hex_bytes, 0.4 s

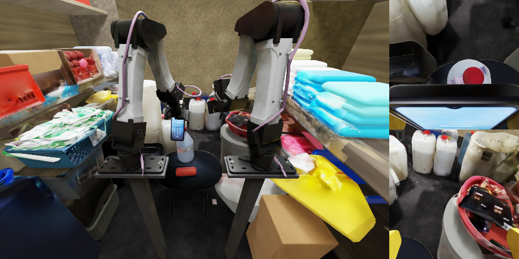R 146 289 697, 17 39 91, 96 -25 -7, 94. L -99 380 724, 0 79 62, 100 4 -5, 81. Camera 1114, 0 53 85, 100 0 0

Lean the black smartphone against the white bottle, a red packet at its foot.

8038067FA7FF7F38080145F38C08FD8308557BC92C
